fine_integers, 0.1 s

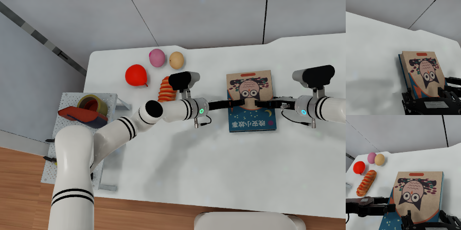R 455 -62 64, 35 58 -74, 31 -81 -49, 63. L 453 43 69, 34 -60 -72, -20 -80 57, 63. Camera 150 -2 919, 29 26 -92, 6 -96 -26
45493,-6206,6429,-24747,-2684,-5918,6320,45272,4345,6933,24422,-998,5216,6320

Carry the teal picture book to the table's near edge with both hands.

45421,-5618,6897,-24572,-2695,-5894,6320,45142,3859,7254,24310,-1045,5142,6320
